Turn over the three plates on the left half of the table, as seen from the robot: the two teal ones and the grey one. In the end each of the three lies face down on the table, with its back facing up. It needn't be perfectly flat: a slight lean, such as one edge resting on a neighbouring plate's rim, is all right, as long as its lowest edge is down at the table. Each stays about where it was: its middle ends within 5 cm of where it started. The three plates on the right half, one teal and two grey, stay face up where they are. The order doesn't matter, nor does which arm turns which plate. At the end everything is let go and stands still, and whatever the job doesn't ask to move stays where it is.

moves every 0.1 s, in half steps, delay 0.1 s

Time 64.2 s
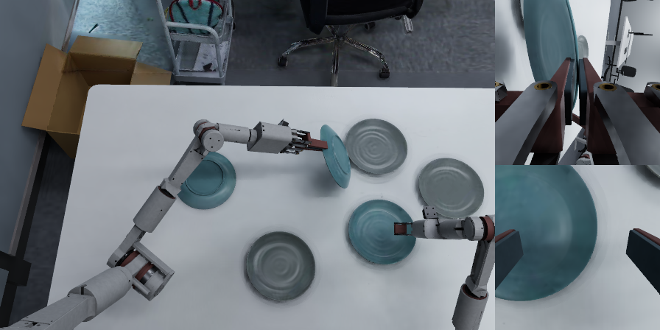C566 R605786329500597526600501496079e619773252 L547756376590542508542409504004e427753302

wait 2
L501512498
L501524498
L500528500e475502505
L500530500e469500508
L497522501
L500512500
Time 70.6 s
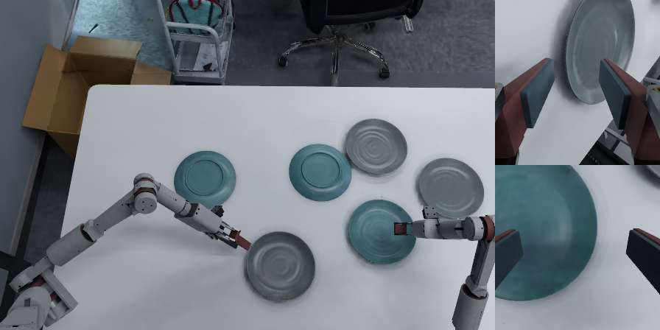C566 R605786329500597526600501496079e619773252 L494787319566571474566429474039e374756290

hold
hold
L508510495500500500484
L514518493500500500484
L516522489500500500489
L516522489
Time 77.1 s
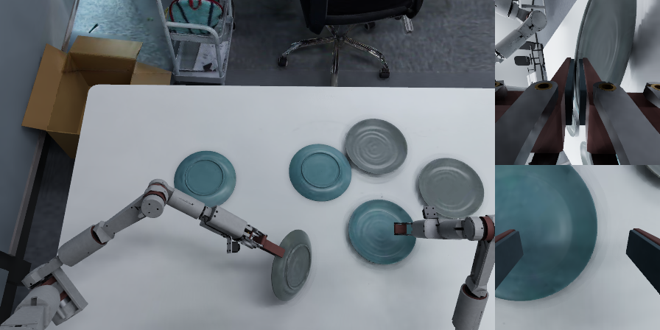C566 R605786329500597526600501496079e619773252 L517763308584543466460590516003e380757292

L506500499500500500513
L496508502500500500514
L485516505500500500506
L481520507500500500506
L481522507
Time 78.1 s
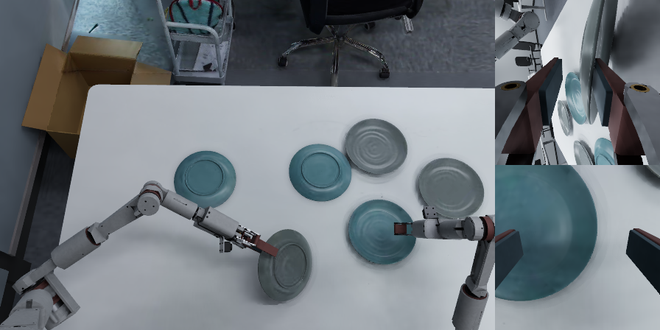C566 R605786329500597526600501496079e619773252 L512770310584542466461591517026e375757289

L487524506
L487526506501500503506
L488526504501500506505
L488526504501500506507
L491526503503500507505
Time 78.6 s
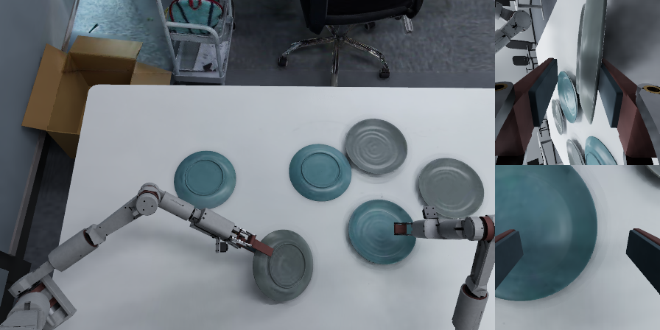C566 R605786329500597526600501496079e619773252 L509776312584544467459590517034e373757287

L493526503502500508506
L492526502502500508500
L492528502503500507500
L493528503503500507500
L493528503503500507500
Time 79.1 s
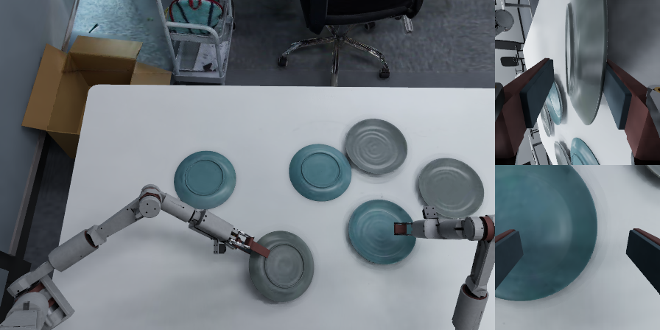C566 R605786329500597526600501496079e619773252 L507784313580551468453586519039e372757287

L494526501503500507500
L494528501503500507500
L494528501503500507500
L491524503
L488520504500500504500
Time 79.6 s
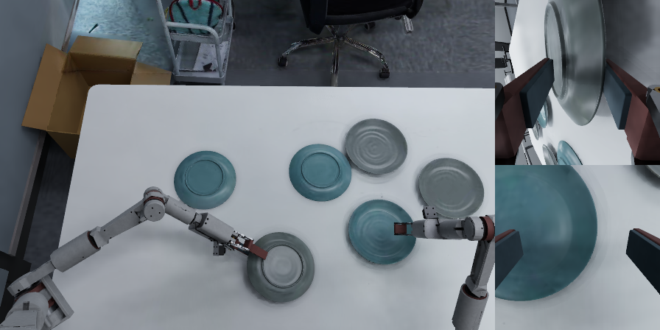C566 R605786329500597526600501496079e619773252 L505791313577556470448583521039e372757287

L484516506
L480512509
L475508510
L472502510
L476494511
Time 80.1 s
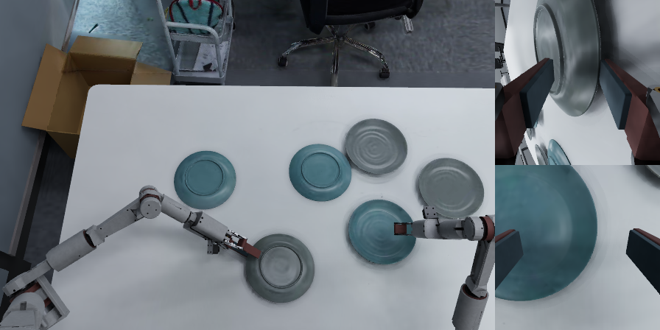C566 R605786329500597526600501496079e619773252 L500794315576557469447582521039e370756287

L480486509
L484480506
L490476505
L495474504
L497474501
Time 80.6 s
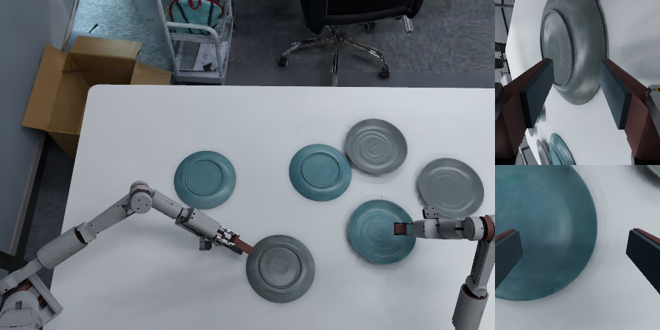C566 R605786329500597526600501496079e619773252 L496790316576557469447582521039e366754288

L500472500
L500472500
L496474502501500498511
L491476503501500498511
L488478504500500500516
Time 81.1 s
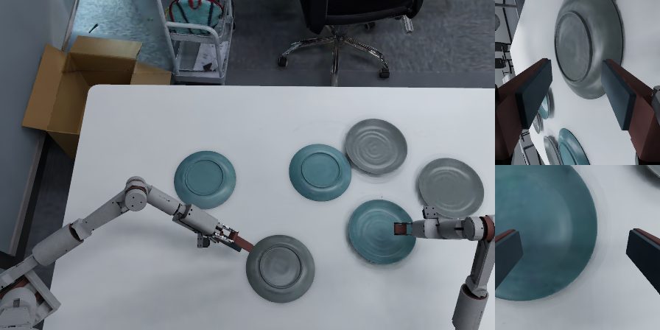C566 R605786329500597526600501496079e619773252 L496783316576557469448582521046e365751289

L488478507502500501510
L488476507502500501516e486480515
L490476505500500500511e486478515
L487478506500500500517
L488478504500500500511
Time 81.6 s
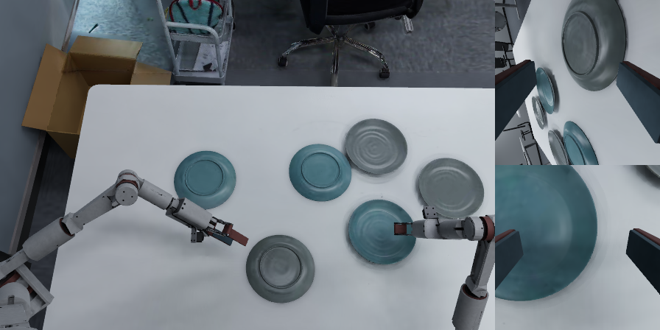C566 R605786329500597526600501496079e619773252 L492776318576557469447582521069e362748292

L493486503500500500508
L499496502
hold
hold
hold
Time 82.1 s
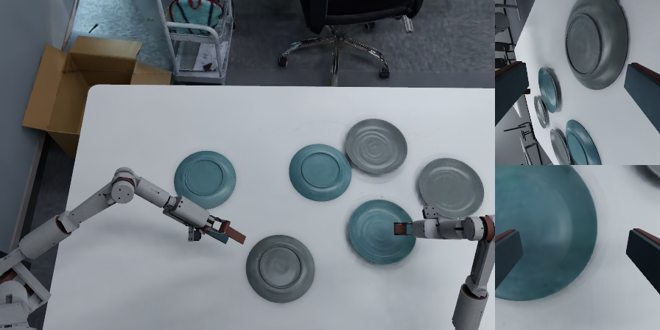C566 R605786329500597526600501496079e619773252 L492774318576557469448582521076e361746292

hold
hold
hold
hold
hold
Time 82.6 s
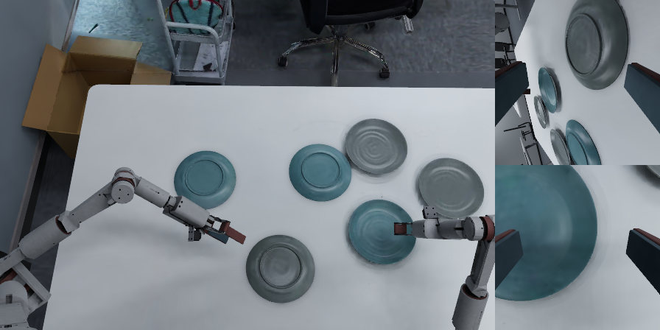C566 R605786329500597526600501496079e619773252 L492774318576557469448582521076e361746292

hold
hold
hold
hold
hold
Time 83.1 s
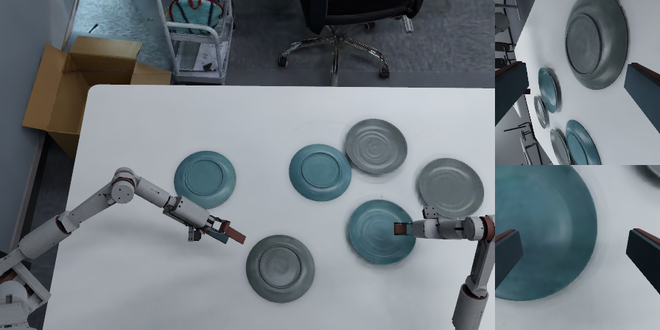C566 R605786329500597526600501496079e619773252 L492774318576557469447582521076e361746292

done
